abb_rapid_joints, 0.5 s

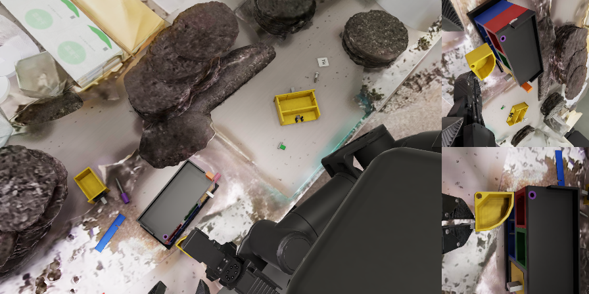R joints -14 -16 78 -112 -78 18 -89, 210 76 107, 43 6 -90, 12 -99 -1, 8. L joints -38 86 -110 -123 67 -20 -8, 204 154 170, 39 -77 -51, -56 -64 53, 108. Camera 178 68 946, 22 -23 -95, -72 -69 0
T_ROB_R: MoveAbsJ [-14.3,-15.9,77.9,-112.2,-78.1,17.6,-89.1], vmax, fine, tool0;
T_ROB_R: g_MoveTo 8.1;
T_ROB_L: MoveAbsJ [-37.6,86.1,-109.7,-123.3,67.2,-19.5,-7.5], vmax, fine, tool0;
T_ROB_L: g_MoveTo 108.0;

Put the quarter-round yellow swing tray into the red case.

T_ROB_R: MoveAbsJ [-14.0,-13.1,75.5,-105.6,-77.7,18.7,-86.0], vmax, fine, tool0;
T_ROB_R: g_MoveTo 0.0;
T_ROB_L: MoveAbsJ [-32.2,85.5,-114.2,-122.9,47.2,-26.0,14.3], vmax, fine, tool0;
T_ROB_L: g_MoveTo 107.7;
